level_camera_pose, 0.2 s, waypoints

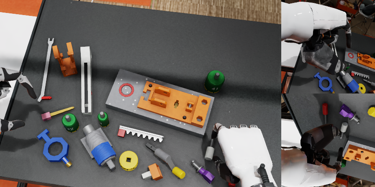R 150 693 187, -20 94 29, -7 -31 95, 35, tips 11 79 184, 0 129 183, -11 82 116, -28 85 117, -46 87 119. L -193 549 216, 75 65 -13, -36 23 -91, 40, tips 6 -72 186, -4 -132 182, -16 -84 118, -33 -83 117, -51 -87 118. Camera 765, 0 91 41, 100 0 0
R538673297480594529493469595035t500500500i500500500m500500500r500500500l500500500 L452637304575565487464523409040t500500500i500500500m500500500r500500500l500500500

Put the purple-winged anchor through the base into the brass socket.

R538673293473592530511472595032 L452637304575565487464523409039t500501500
